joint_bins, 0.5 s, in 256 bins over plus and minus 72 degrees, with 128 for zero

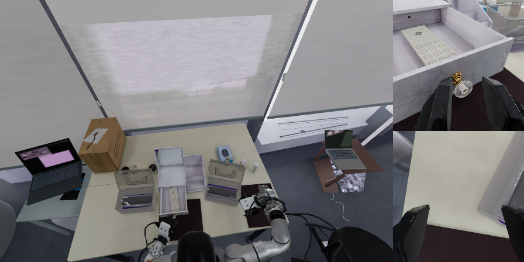R joints -50 -90 61 20 41 -32 80, 231 -247 117, -1 53 -85, 97 21 12, 66. L joints 34 46 -8 -47 -28 6 1, 214 106 94, 86 -46 -22, -47 -88 1, 26. Camera -46 6 1071, 65 -4 -76, -7 -100 0

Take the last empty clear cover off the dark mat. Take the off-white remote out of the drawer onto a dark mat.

135 125 129 139 105 96 123 226 131 149 165 115 91 141 123 122
